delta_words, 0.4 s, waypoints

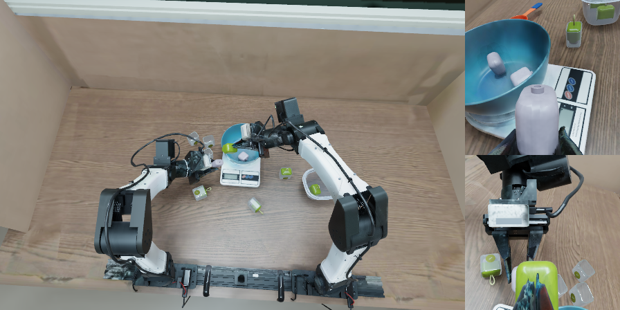R 10 674 379, -92 39 -3, -14 -25 96, 3. L -70 806 373, 86 42 28, 24 16 -96, 21. Camera 928, 0 89 46, 100 0 0

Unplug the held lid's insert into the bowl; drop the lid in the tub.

R right 62 near 43 tipnear 8 cw 14 tipright 3 close 3 L up 29 away 29 tipnear 2 ccw 9 tipleft 5 close 21
